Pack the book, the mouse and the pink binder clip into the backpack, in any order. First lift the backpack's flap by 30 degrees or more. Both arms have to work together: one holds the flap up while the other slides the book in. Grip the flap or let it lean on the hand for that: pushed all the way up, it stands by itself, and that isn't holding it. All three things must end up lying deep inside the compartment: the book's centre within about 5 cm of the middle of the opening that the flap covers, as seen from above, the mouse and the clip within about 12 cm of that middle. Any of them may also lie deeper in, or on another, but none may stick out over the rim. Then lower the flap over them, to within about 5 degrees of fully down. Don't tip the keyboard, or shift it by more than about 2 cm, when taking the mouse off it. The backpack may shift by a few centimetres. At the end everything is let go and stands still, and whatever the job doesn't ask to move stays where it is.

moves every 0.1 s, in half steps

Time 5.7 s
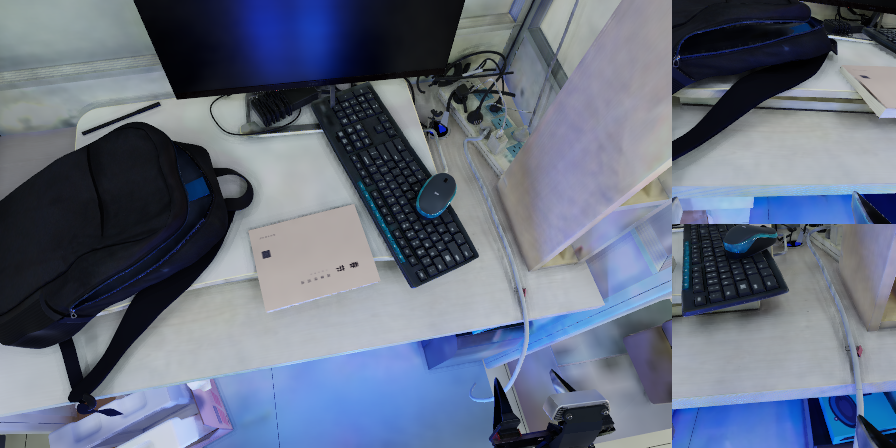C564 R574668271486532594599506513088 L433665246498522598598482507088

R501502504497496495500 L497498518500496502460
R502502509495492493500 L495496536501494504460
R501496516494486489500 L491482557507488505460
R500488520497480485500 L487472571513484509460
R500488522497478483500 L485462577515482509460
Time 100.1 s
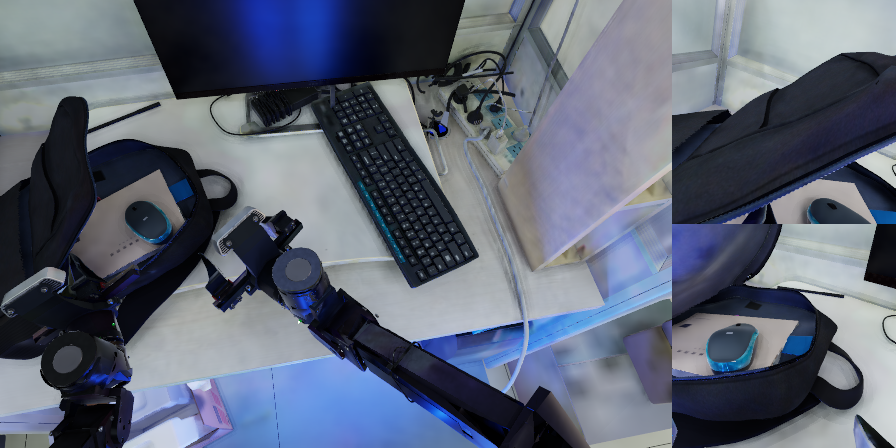C564 R462649321425521563565500576086 L409646312451503587583471548000

R564484486497502495500 L508532514490500519500
R551488489 L506526511491502515500
R536490495 L504528509491500517500
R530496491496500497500 L504536509492500521500
R520496494 L503546505490500522500
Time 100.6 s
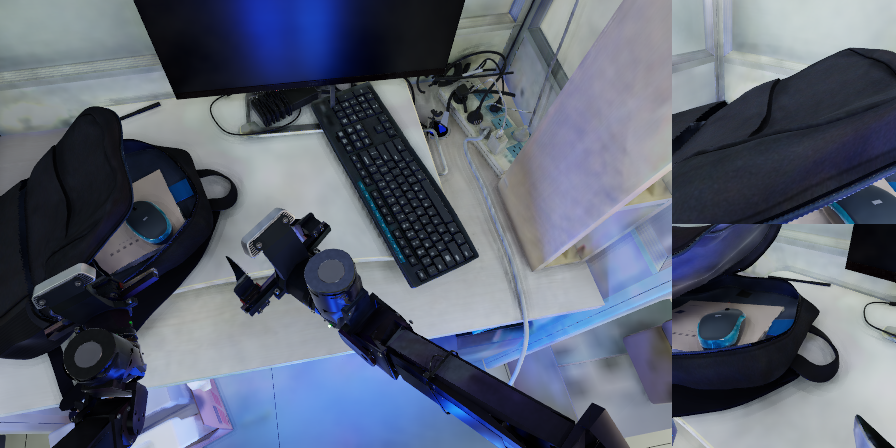C564 R472648319427524564566500575086 L410654314451504587586487549000

R509492498 L504546501490500520500
R503498496 L500540498493500517500
R503500496 L499538496493500515500
R503500496 L500530490496500511500
R503500496 L503526486497500507500
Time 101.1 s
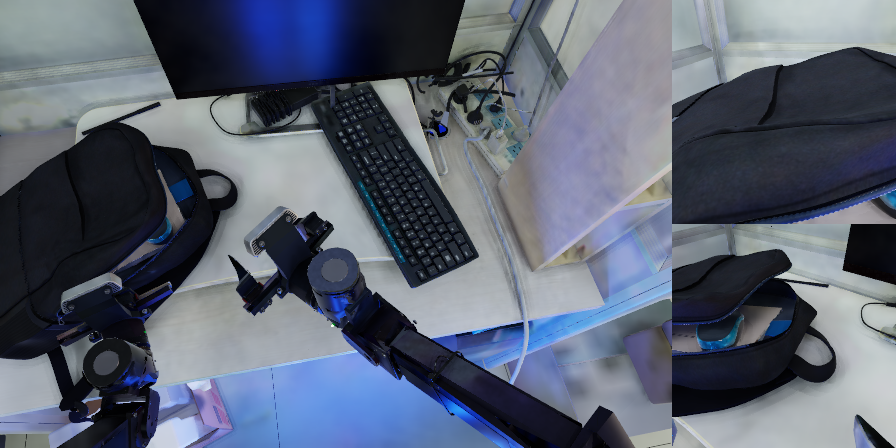C564 R472647319427524564566500575086 L411663313452504588588500548000

L506516477
L511512472
L513504464
L518496461
L521492451
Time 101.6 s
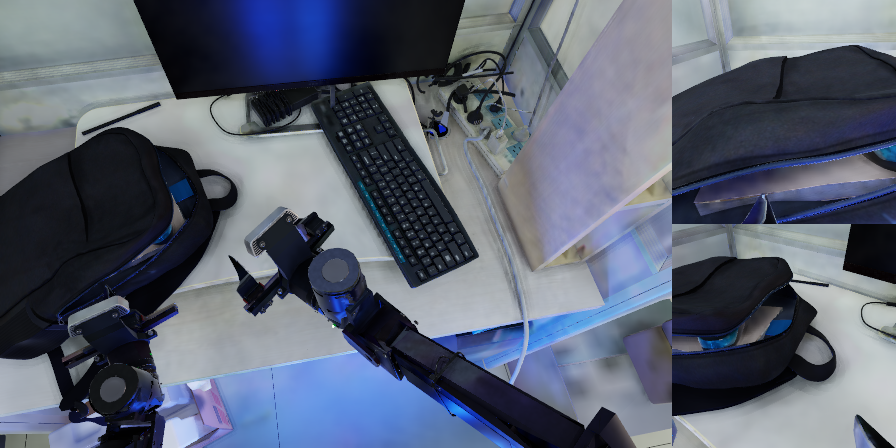C564 R473647319427525564566500575086 L413665305452504587588501548000

L525494444
L526486438502498500540
L526480436502498500540
L519482453500498500540
L516482460500500500540
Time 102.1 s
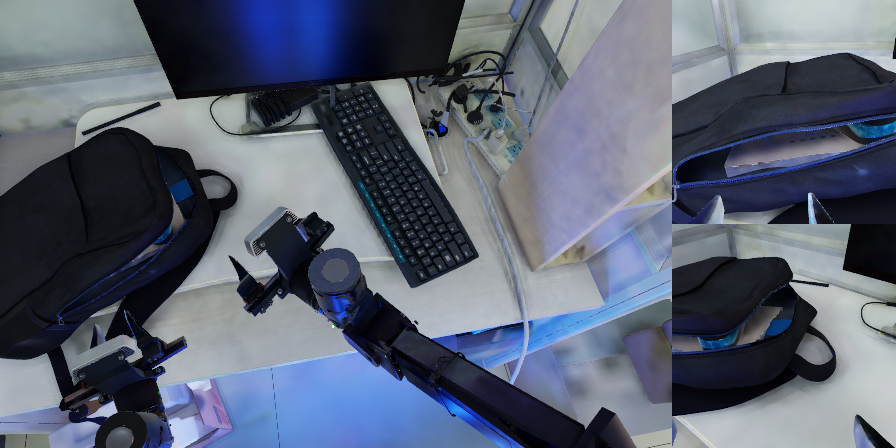C564 R473647319427525564566500575086 L420661292451502587587500549045

L513484462498500500540
L513486466498498500527
L511490472496500501511
L508496477
L505502487
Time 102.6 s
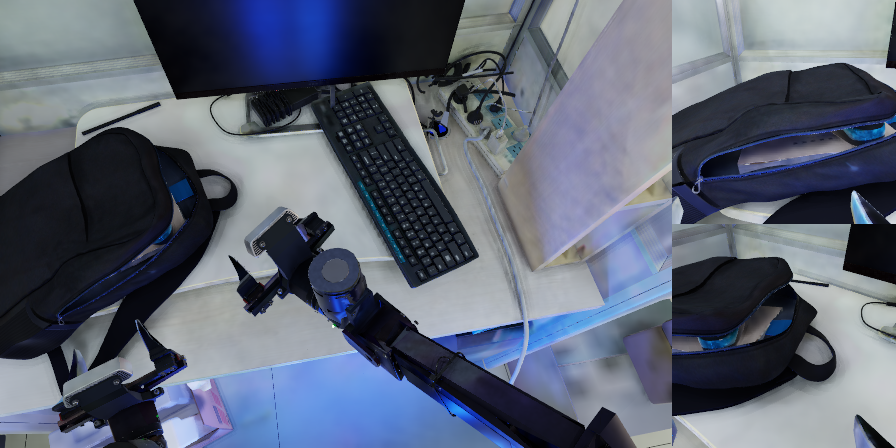C564 R473647319427525564566500575086 L422656284452502588588500548087

L502504488
L504500489
L504498489
L504500489
L505500487
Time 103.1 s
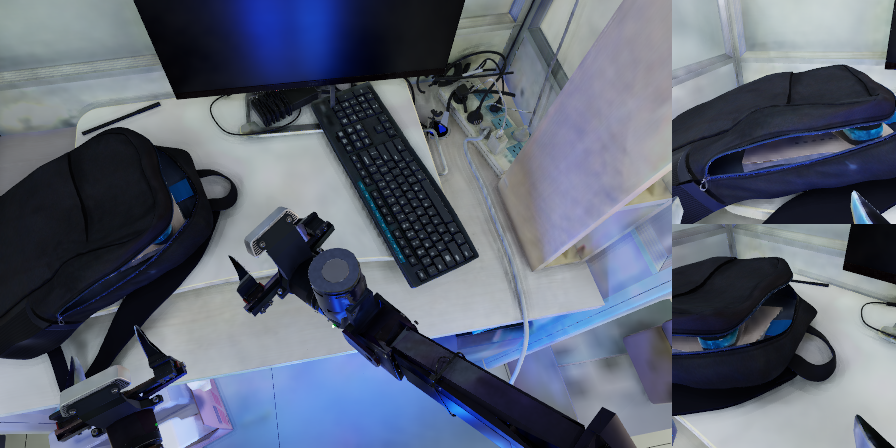C564 R473647319427525564566500575086 L423654281452502588588500548087

L504500489
L503504494
L500508498
L500510498
L500508498
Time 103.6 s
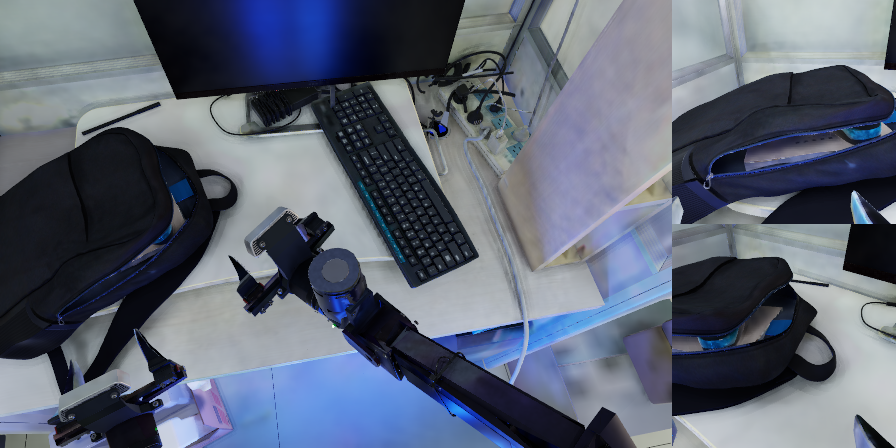C564 R473647319427525564566500575086 L424653280452502587587500548087

L500508500
L502506500
L500506500
L500506500
hold
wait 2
